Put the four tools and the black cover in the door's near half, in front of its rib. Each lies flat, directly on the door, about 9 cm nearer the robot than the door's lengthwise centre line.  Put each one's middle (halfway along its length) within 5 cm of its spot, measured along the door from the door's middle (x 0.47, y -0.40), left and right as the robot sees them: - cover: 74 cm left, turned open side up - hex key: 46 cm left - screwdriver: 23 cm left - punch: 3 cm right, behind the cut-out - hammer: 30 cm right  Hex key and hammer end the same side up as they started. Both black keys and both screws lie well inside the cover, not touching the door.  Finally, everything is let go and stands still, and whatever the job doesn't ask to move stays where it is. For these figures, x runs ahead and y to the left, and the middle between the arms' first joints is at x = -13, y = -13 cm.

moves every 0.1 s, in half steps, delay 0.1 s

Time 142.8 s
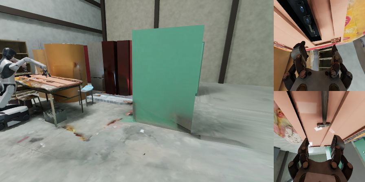C516 R000635999530595499535490593079e000529970 L000623999478594527420499440079e000528999

hold
hold
hold
hold
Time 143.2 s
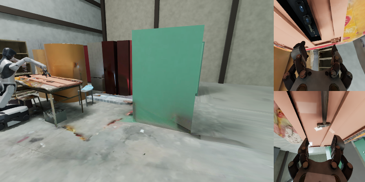C516 R000635999530595499535490593079e000529970 L000623999478594527420498440079e000528999

hold
hold
hold
hold
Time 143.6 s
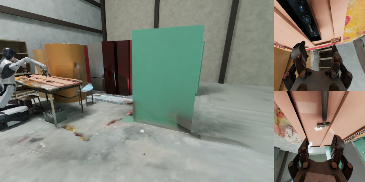C516 R000635999530595499535490593079e000529970 L000623999478594527420498440079e000528999

hold
hold
hold
hold
